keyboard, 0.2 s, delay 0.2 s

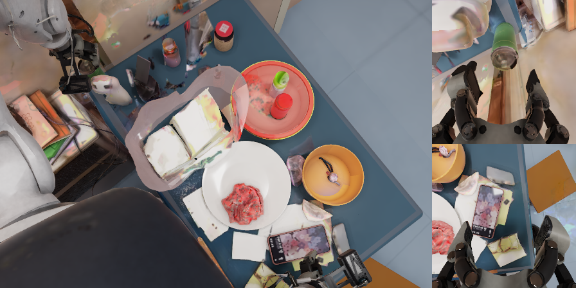R 257 875 -117, 51 82 26, 46 0 -89, 102. L -360 872 424, -1 100 9, -99 0 -10, 73. Camera 1032, 0 98 22, 100 0 0

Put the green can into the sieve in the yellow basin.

L> f11 w1 e1
